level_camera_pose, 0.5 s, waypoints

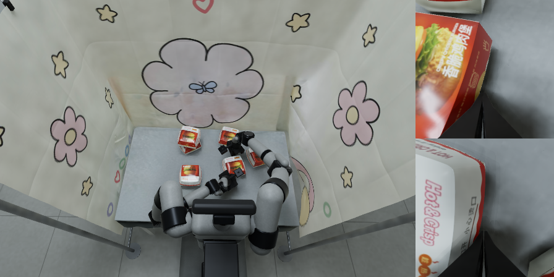R 160 1291 634, -9 96 -26, -44 19 88, 1. L 160 1296 492, 55 72 43, 48 15 -86, 0. Camera 1326, 0 86 51, 100 0 0
R540823409491596474456519588001 L540824373555572543548515414000

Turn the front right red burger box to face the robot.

R540822408491596474457520588001 L539823375555571544548515414001
